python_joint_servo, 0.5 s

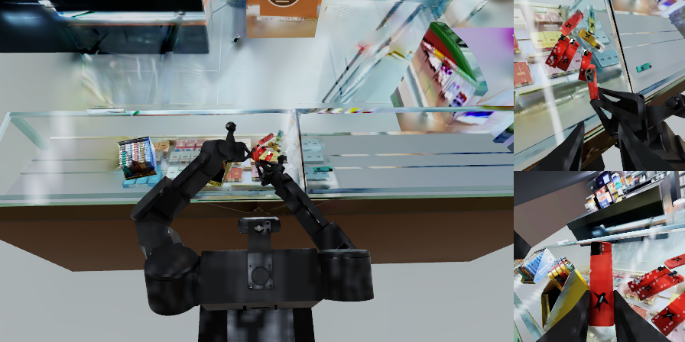R joints -18 16 35 -88 -50 2 10, 505 -20 99, 77 63 -7, 54 -71 -44, 22. L joints 48 -23 -47 101 73 42 -68, 492 33 180, 31 -59 -74, -28 -81 52, 33. Camera -146 20 1181, 49 -2 -87, -3 -100 1
right.servo_j([-0.322, 0.282, 0.609, -1.540, -0.872, 0.035, 0.179])
right.gripper.move(0.022)
left.servo_j([0.832, -0.396, -0.817, 1.763, 1.271, 0.733, -1.185])
left.gripper.move(0.033)

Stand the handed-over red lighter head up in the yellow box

right.servo_j([-0.402, 0.324, 0.620, -1.398, -0.910, 0.319, 0.045])
right.gripper.move(0.012)
left.servo_j([0.840, -0.372, -0.821, 1.700, 1.276, 0.698, -1.167])
left.gripper.move(0.034)
